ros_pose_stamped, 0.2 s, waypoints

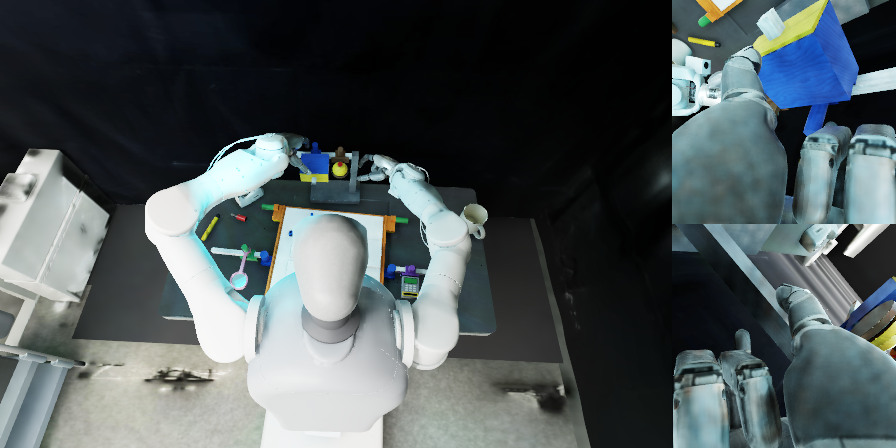R 657 -95 152, 7 70 -71, -99 10 0, 46, tips -52 -70 201, -48 -126 201, -24 -78 97, -3 -79 92, 16 -86 81. L 588 108 304, 7 -23 -97, 99 13 4, 91, tips -59 49 196, -59 157 195, -24 80 99, -4 81 93, 14 86 82. Camera -173 -13 1281, 47 1 -88, 2 -100 1
right_pose: {position: {x: 0.6570, y: -0.0948, z: 0.1525}, orientation: {x: -0.619, y: 0.686, z: 0.257, w: 0.282}}
right_gripper: {position: 0.0457}
right_thumb: {thumb_x: -0.0515, thumb_y: -0.0697, thumb_z: 0.2005}
right_index: {index_x: -0.0475, index_y: -0.1260, index_z: 0.2012}
right_middle: {middle_x: -0.0244, middle_y: -0.0782, middle_z: 0.0973}
right_ring: {ring_x: -0.0032, ring_y: -0.0790, ring_z: 0.0918}
right_little: {little_x: 0.0158, little_y: -0.0856, little_z: 0.0814}
left_pose: {position: {x: 0.5880, y: 0.1077, z: 0.3035}, orientation: {x: 0.657, y: 0.744, z: -0.063, w: 0.104}}
left_gripper: {position: 0.0915}
left_thumb: {thumb_x: -0.0587, thumb_y: 0.0491, thumb_z: 0.1955}
left_index: {index_x: -0.0595, index_y: 0.1567, index_z: 0.1951}
left_middle: {middle_x: -0.0239, middle_y: 0.0800, middle_z: 0.0987}
left_ring: {ring_x: -0.0043, ring_y: 0.0809, ring_z: 0.0929}
left_little: {little_x: 0.0145, little_y: 0.0860, little_z: 0.0825}

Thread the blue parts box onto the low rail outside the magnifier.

right_pose: {position: {x: 0.6584, y: -0.0779, z: 0.1363}, orientation: {x: -0.618, y: 0.687, z: 0.257, w: 0.283}}
right_gripper: {position: 0.0481}
right_thumb: {thumb_x: -0.0515, thumb_y: -0.0698, thumb_z: 0.2005}
right_index: {index_x: -0.0475, index_y: -0.1258, index_z: 0.2012}
left_pose: {position: {x: 0.5907, y: 0.1039, z: 0.2770}, orientation: {x: 0.658, y: 0.744, z: -0.063, w: 0.102}}
left_gripper: {position: 0.0944}
left_thumb: {thumb_x: -0.0587, thumb_y: 0.0492, thumb_z: 0.1956}
left_index: {index_x: -0.0594, index_y: 0.1565, index_z: 0.1952}
